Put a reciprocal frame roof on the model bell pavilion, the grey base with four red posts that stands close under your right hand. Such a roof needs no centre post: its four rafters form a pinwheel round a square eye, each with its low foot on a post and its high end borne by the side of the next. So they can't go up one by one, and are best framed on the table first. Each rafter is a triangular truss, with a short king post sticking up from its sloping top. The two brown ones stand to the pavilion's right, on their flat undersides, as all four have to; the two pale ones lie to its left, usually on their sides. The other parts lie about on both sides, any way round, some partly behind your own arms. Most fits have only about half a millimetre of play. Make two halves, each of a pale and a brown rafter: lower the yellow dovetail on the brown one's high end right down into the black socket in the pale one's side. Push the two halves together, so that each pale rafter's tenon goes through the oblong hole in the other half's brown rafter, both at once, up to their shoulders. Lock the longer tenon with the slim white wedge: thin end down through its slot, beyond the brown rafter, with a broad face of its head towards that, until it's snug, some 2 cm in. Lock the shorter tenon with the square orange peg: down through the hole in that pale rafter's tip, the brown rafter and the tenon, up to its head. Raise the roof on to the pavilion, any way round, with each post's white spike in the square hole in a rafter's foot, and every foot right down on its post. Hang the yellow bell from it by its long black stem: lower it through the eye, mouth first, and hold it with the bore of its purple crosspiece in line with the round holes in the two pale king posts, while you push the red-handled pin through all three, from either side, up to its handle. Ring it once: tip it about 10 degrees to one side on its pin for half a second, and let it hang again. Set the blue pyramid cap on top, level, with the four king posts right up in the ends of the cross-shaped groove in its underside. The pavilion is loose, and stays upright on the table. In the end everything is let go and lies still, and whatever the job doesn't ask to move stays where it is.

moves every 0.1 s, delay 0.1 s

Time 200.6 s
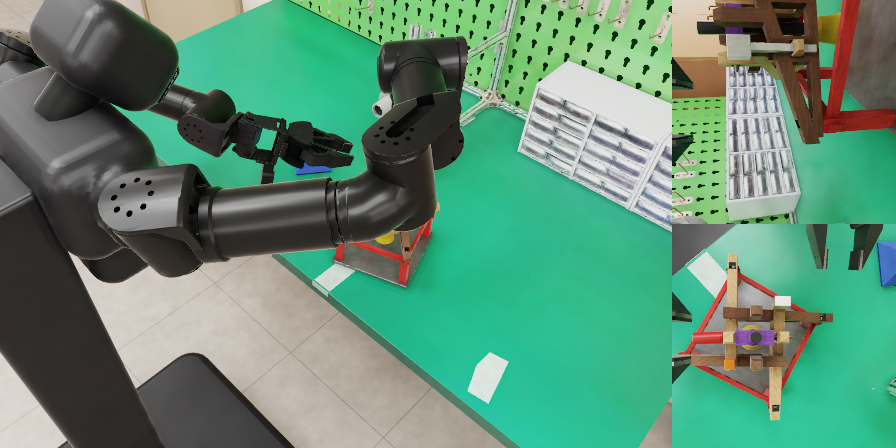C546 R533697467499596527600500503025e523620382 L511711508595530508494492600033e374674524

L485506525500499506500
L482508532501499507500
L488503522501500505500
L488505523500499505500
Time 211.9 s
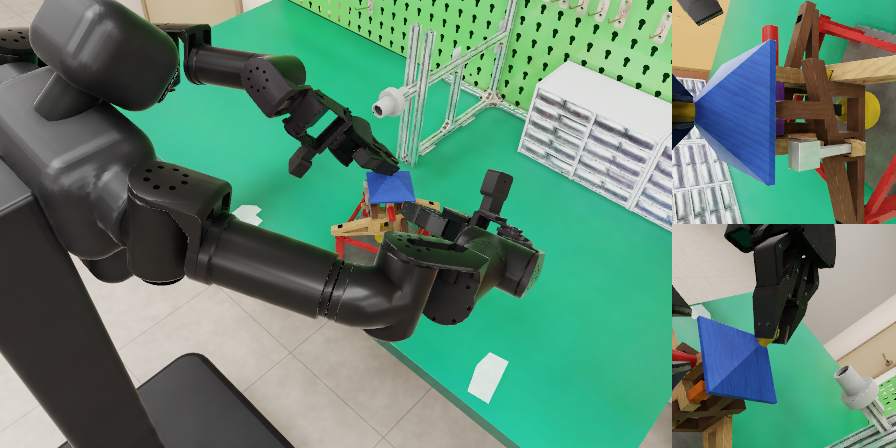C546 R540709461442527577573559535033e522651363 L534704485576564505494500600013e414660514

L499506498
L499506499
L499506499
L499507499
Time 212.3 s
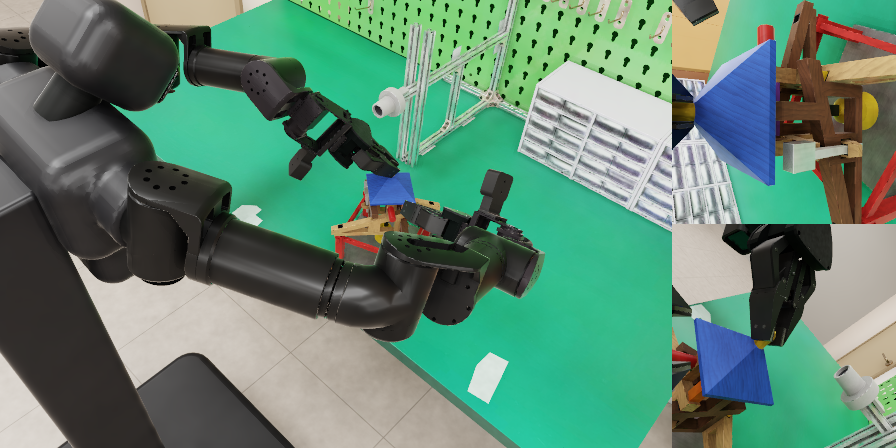C546 R540709461442527577573559535033e522651363 L534704484577564504495500600013e414660514

L498508499e500497501
L498509499e500497501
L497509499
L497509499
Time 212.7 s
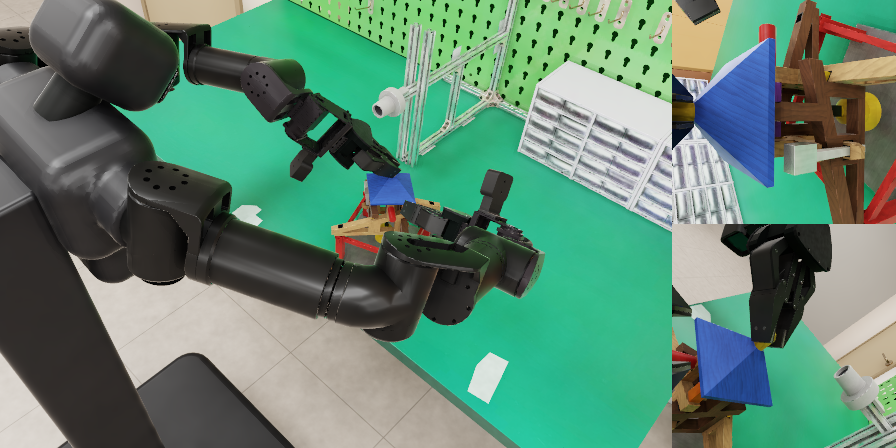C546 R540709461442527577573559535033e522651363 L535705484577563504494500600013e414659514

L497509499
L497508499
L496508499
L496508499
L497508499
L497508499
L497502499
L497495499
L499487500
L500483500
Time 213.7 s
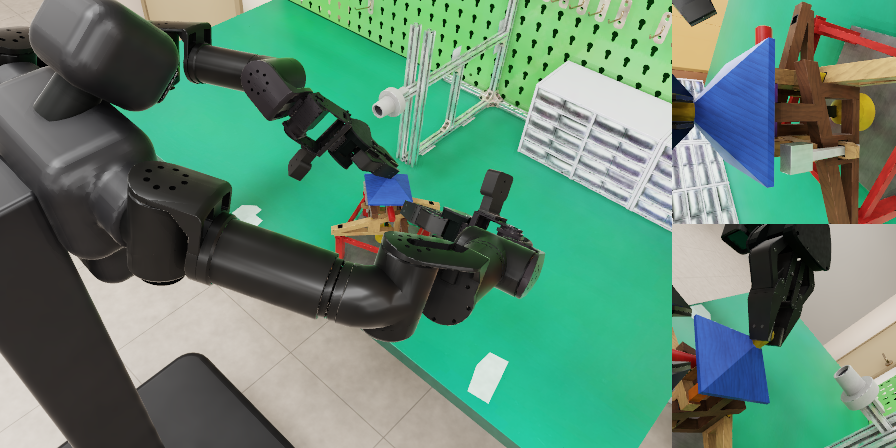C546 R540709461442527577573559535033e522651363 L534703484576565504495500600013e414658514

L501487500
L501491500
L500499500
L500504499
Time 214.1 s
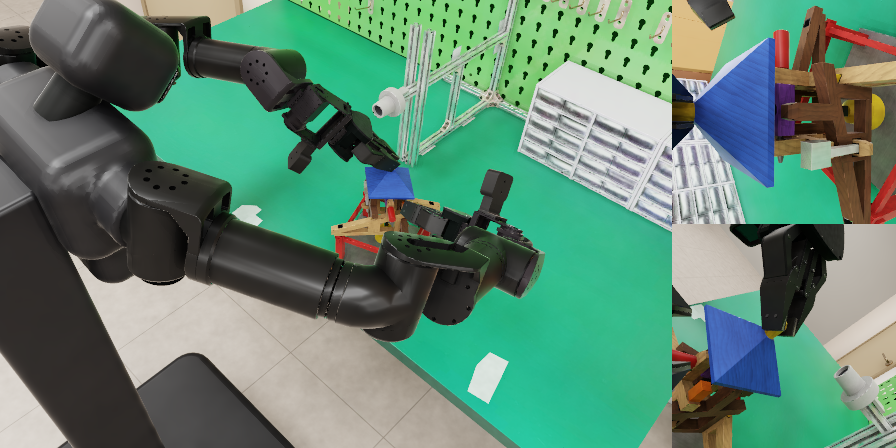C546 R540709461442527577573559535033e522651363 L534700484576565504495500600013e415657515

L500506499
L499509498e500498501
L499509499e500498501
L499508501
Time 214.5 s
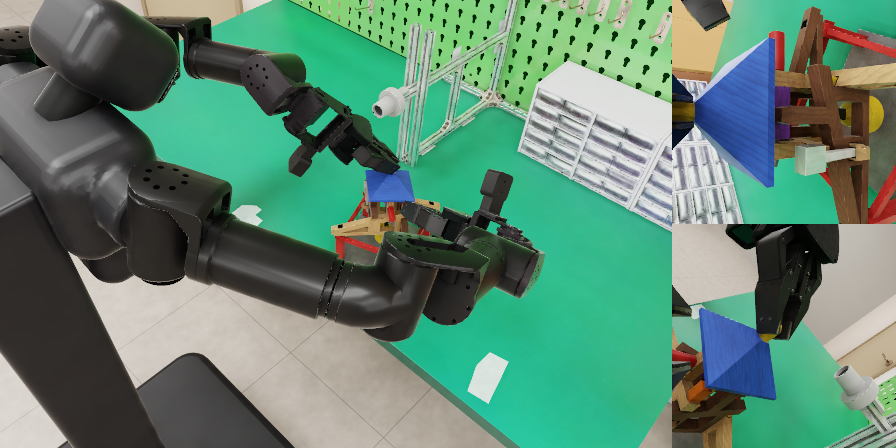C546 R540709461442527577573559535033e522651363 L534703484576565504495500600013e415657515

L500503501
hold
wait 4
L501502500
L502503499
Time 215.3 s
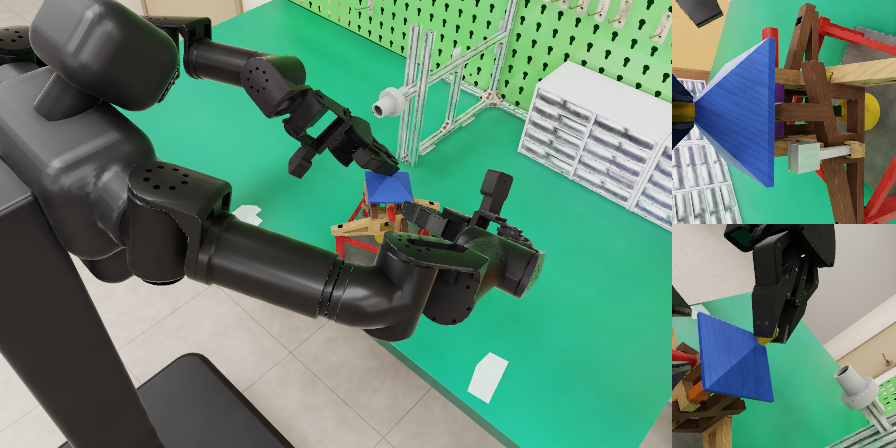C546 R540709461442527577573559535033e522651363 L534704484576564504495500600013e415657515

L501503499
L500504498
L500504499
L500504499
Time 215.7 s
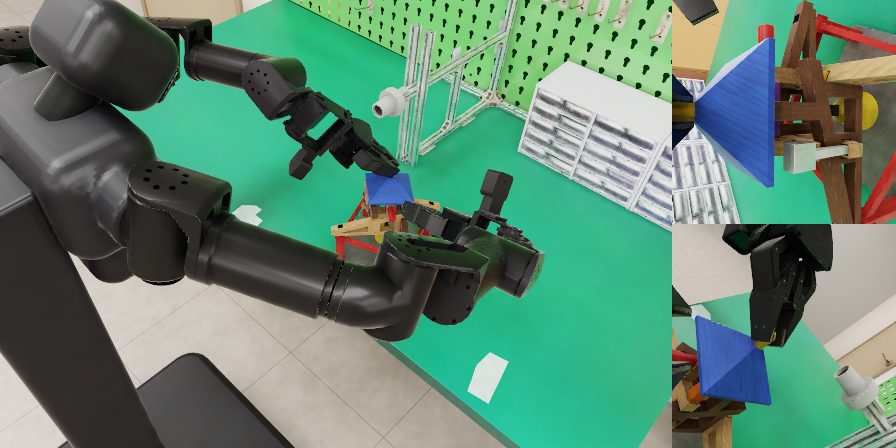C546 R540709461442527577573559535033e522651363 L534705484576565504495500600013e415657515

L500504499
L500504500
L500506500
L499507499
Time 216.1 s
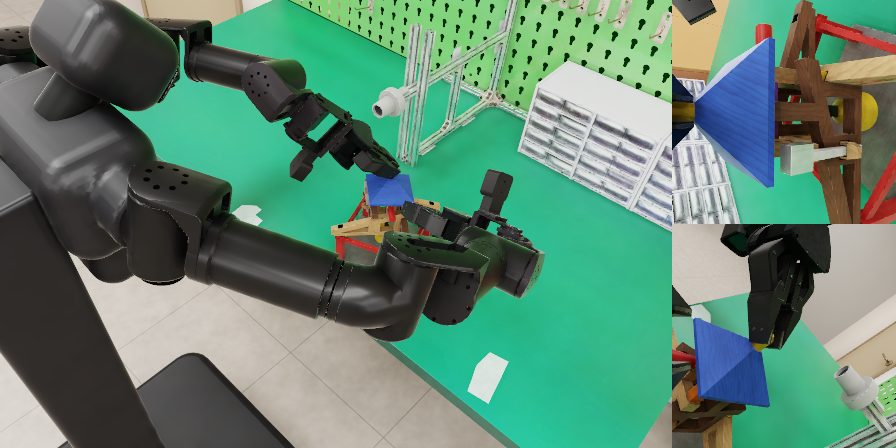C546 R540709461442527577573559535033e522651363 L535705484577564504495500600013e415658514

L498507499
L498506499e501497500
L498506499e501497501
L497506500
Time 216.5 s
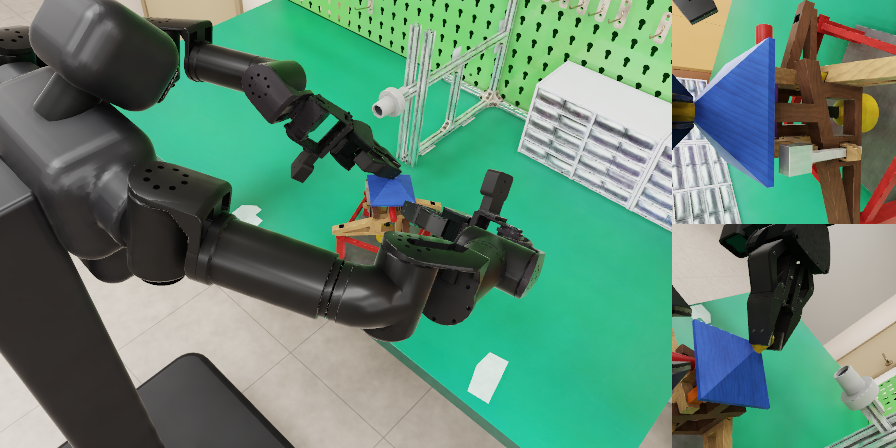C546 R540709461442527577573559535033e522651363 L535705484577563504494500600013e415657514

L497506500
L497506499
L497506499
L497506499
L499504500
L500501500
L500501500500500500516
L499502500500500500516
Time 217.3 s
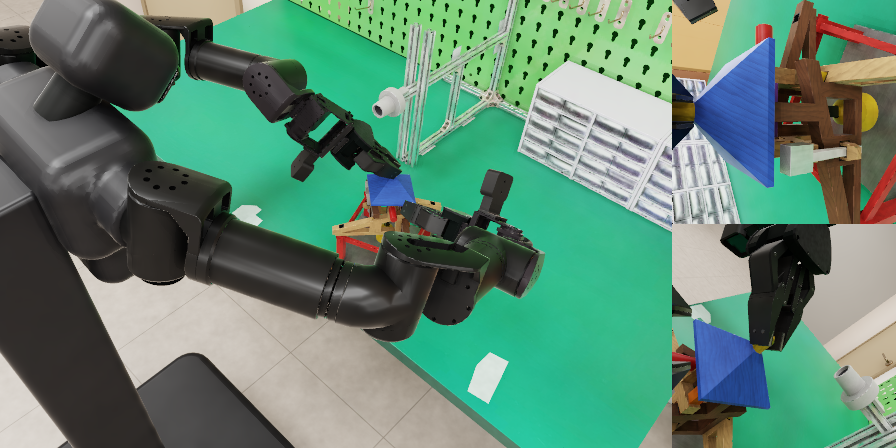C546 R540709461442527577573559535033e522651363 L535705484577564504494500600014e415657515

L499502499500500500513
hold
hold
hold
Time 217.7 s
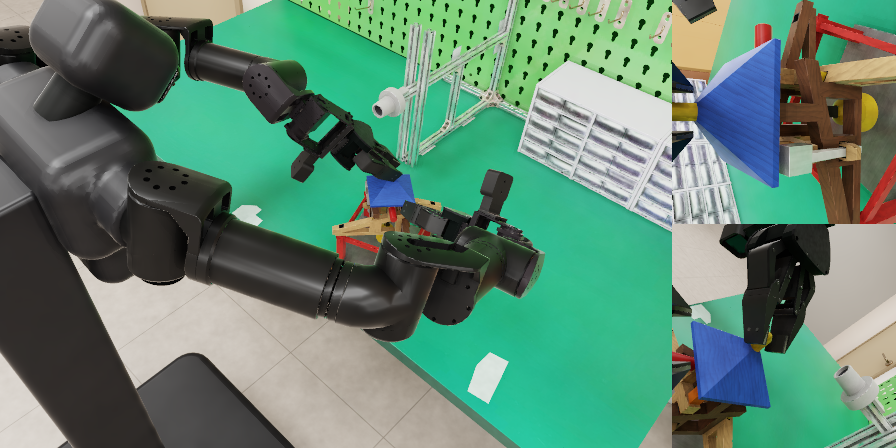C546 R540709461442527577573559535033e522651363 L535706484577564504494500600027e415657515

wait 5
L500500500500500500473
L500502500500500500473
L500502500500500500484
L499502500500500501488
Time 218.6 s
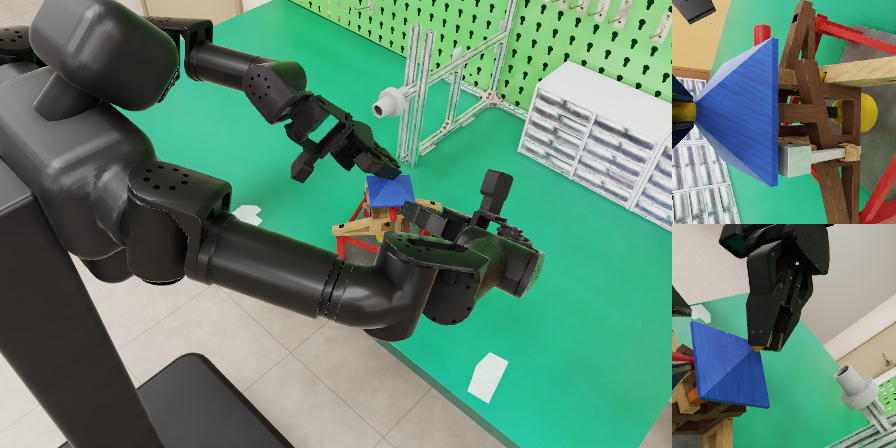C546 R540709461442527577573559535033e522651363 L535706484577563504494500600013e415657514

L499502500500500501488
L500502500500500500488
L500507500
L499510500
L498510500
L497510500
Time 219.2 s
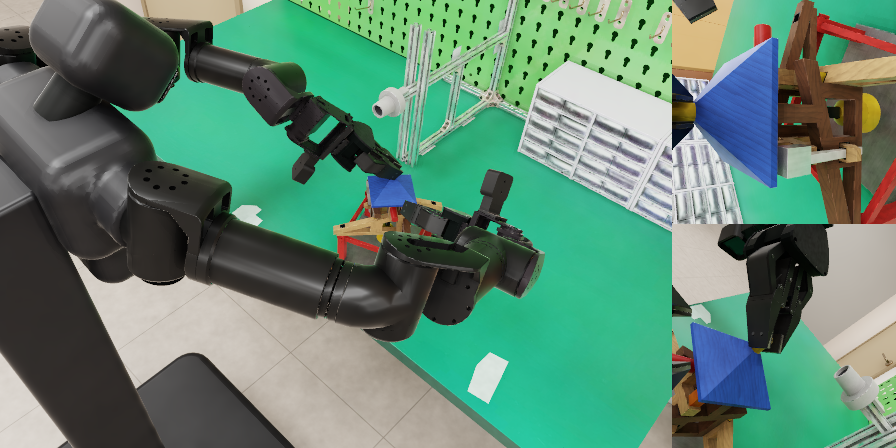C546 R540709461442527577573559535033e522651363 L536706484578562504494500600013e415658514

L497510500
L497511500
L497511500
L496511500
L496511500
L496511500
L496511500
L496511500
L496511500
L496511500
L500500500500500500490
hold
L499501500
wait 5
L499500500500500500516
L499500500500500500516
L500500500500500500513
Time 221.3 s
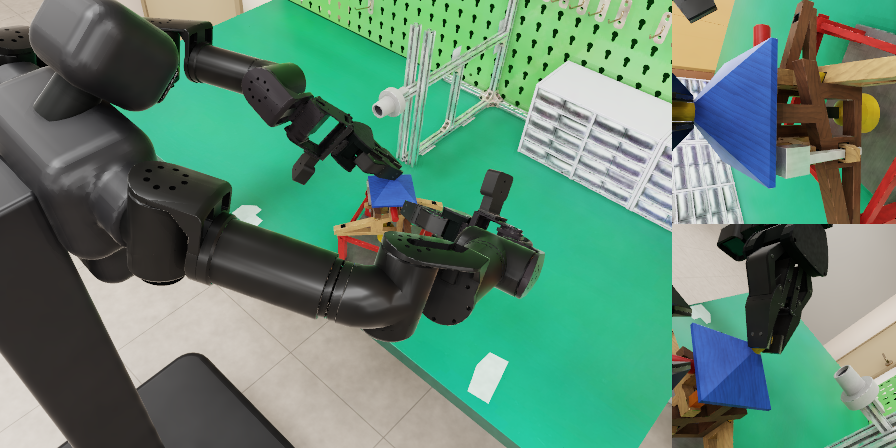C546 R540709461442527577573559535033e522651363 L535706484578562504494500600024e415658515

L501498499
L501498500
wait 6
R495494493 L495491499
R490488486 L490482499
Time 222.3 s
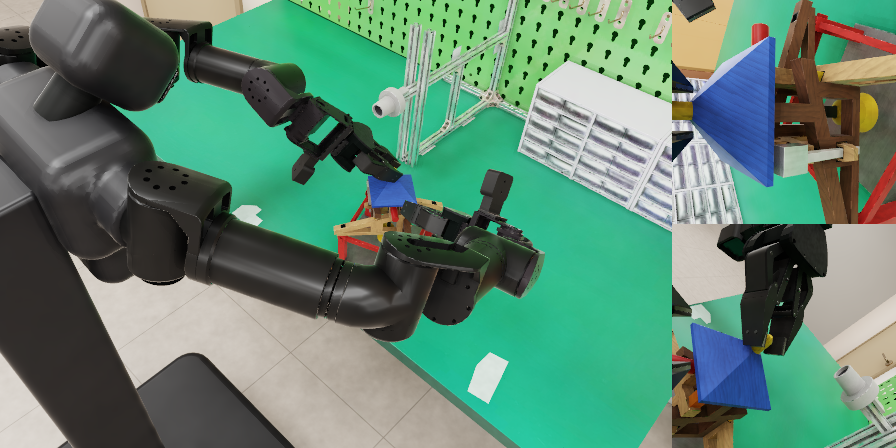C546 R539709460441527576573559535033e521650361 L535705484578563504494501600028e413657516

R487483480 L481477499
R486481479 L473479498
R490485484 L478486497
R493488489 L476492495
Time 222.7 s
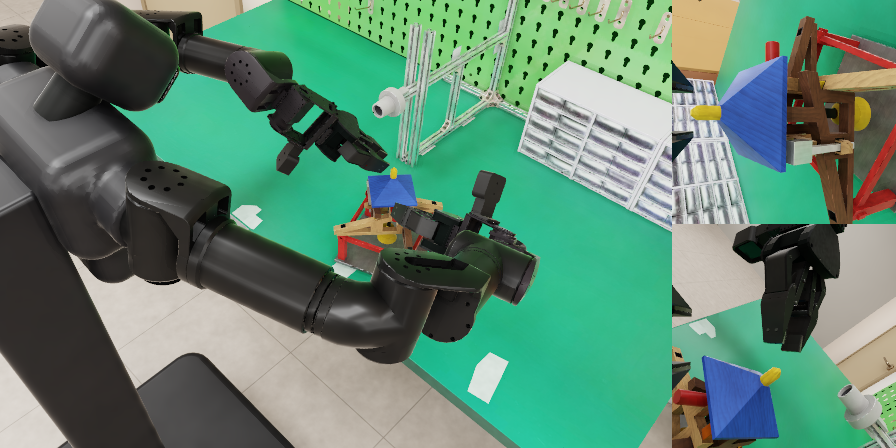C546 R534703453441527576573559535033e519646351 L526698484578562505494500600028e408656520

R493490491 L470497494
R495491491 L470500494
R496493493 L476500494
R497495496 L484500496
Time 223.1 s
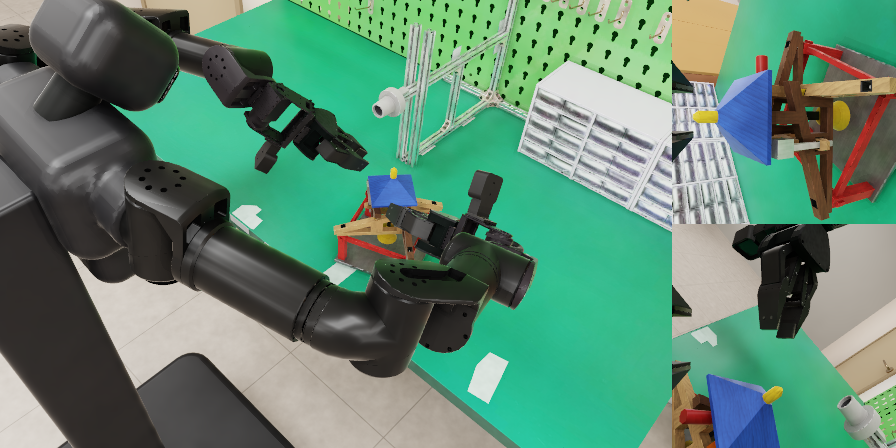C546 R532700450441527576573559535033e518644347 L516696482578562505494500600028e401657523

R499497498 L487500497
R501498499 L487500497
L488500497
L491500498
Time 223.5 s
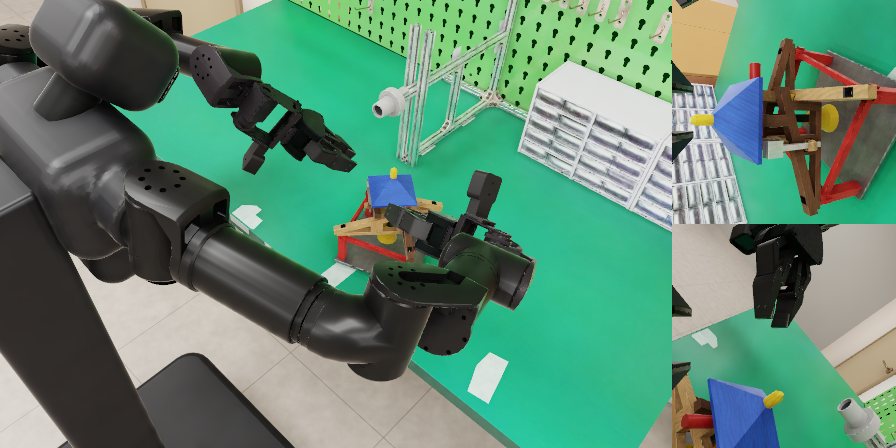C546 R531700449441527576573559535033e517644346 L510696480578562504494500600028e397658525

L492500498
L492501498
L492501498
L492501499
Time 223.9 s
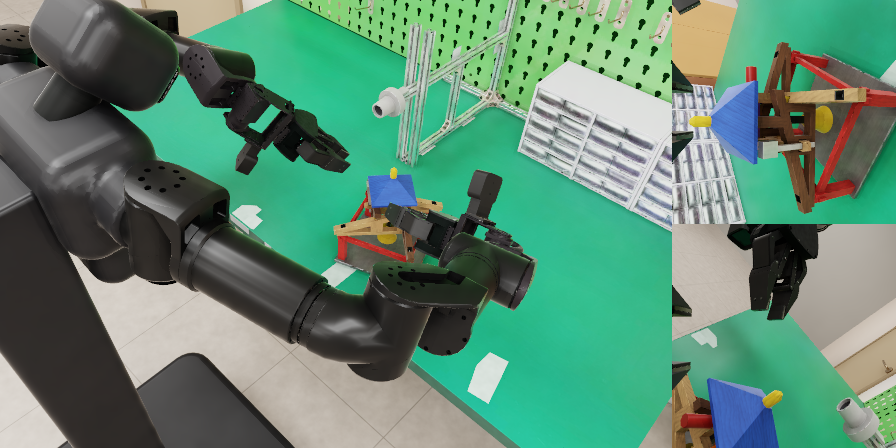C546 R531699449442527576573559535033e517644345 L507696480578562504494500600028e395658526

L495500499
L498500499
hold
hold
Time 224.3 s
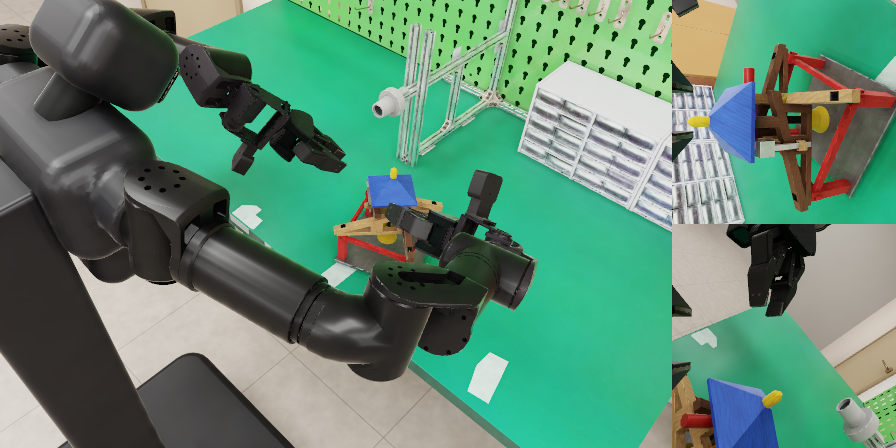C546 R531699449442527577573559535033e517644345 L506696480578562504494500600028e394658526

hold
hold
hold
hold
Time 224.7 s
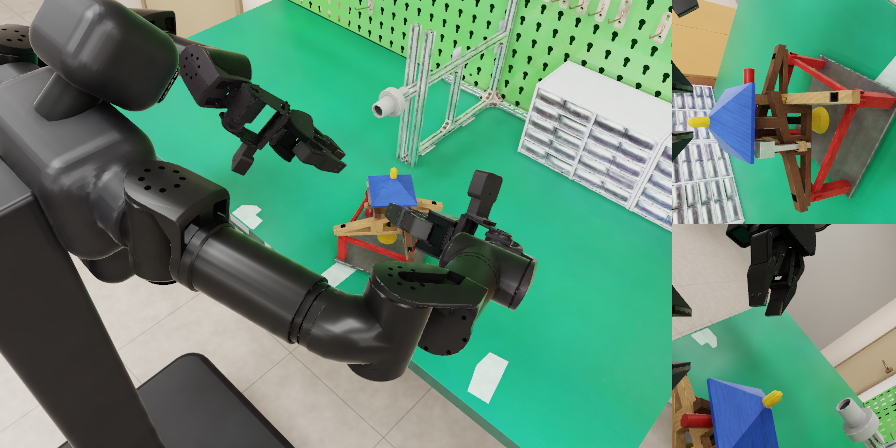C546 R531699449442527576573559535033e517644345 L506696480578562504494500600028e394658526

hold
hold
hold
hold
